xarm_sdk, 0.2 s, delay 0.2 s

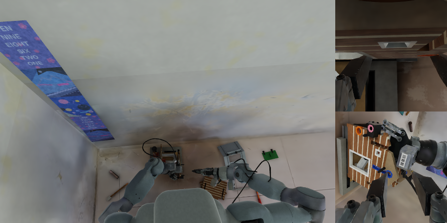R 269 -139 202, 22 86 -46, -23 50 83, 32. L 291 -52 43, -3 -50 -86, -100 6 0, 68. Camera 64 36 1572, 41 -3 -91, -8 -100 -1
right.set_servo_cartesian([269.4, -139.5, 201.8, 119.0, 17.9, 175.6])
right.set_gripper_position(270)
left.set_servo_cartesian([291.2, -51.6, 42.6, -179.9, -30.2, -93.2])
left.set_gripper_position(574)

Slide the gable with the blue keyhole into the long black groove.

right.set_gripper_position(273)
left.set_servo_cartesian([298.8, -51.8, 42.3, -179.7, -30.0, -93.5])
left.set_gripper_position(227)
